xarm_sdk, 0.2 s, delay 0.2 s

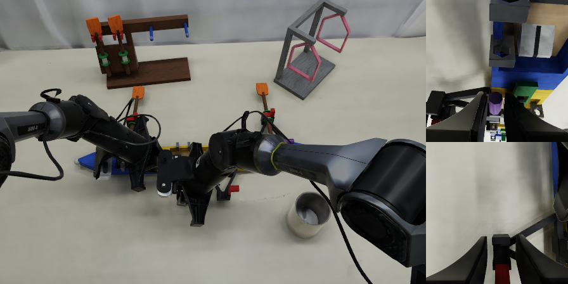R 268 52 44, 3 41 -91, 100 2 5, 28. L 337 97 48, 1 -58 -82, 100 3 -1, 19. Camera -12 7 713, 52 -2 -85, -2 -100 2
right.set_servo_cartesian([268.2, 52.3, 44.0, 177.1, -24.3, 92.6])
right.set_gripper_position(235)
left.set_servo_cartesian([336.9, 96.6, 48.0, -179.5, 35.2, 92.2])
left.set_gripper_position(160)

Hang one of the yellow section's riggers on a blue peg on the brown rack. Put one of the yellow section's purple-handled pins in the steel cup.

right.set_servo_cartesian([268.4, 52.1, 43.5, 177.0, -24.7, 92.6])
right.set_gripper_position(33)
left.set_servo_cartesian([337.3, 95.0, 48.0, -180.1, 35.2, 91.8])
left.set_gripper_position(0)
